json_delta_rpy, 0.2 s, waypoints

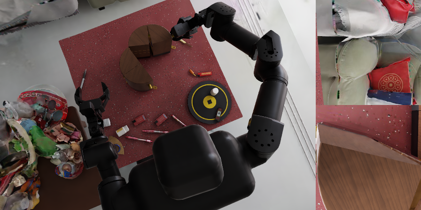R 578 -225 157, 19 44 -88, 96 10 26, 14. L 476 222 272, 95 -17 -27, -17 -99 1, 94. Camera 138 42 1349, 12 -5 -99, -38 -92 0

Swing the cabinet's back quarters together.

{"right": {"position": {"x": -27.8, "y": 5.8, "z": -1.0}, "rotation": {"roll": 0.1, "pitch": 0.0, "yaw": -4.8}, "grip": 0.00}}
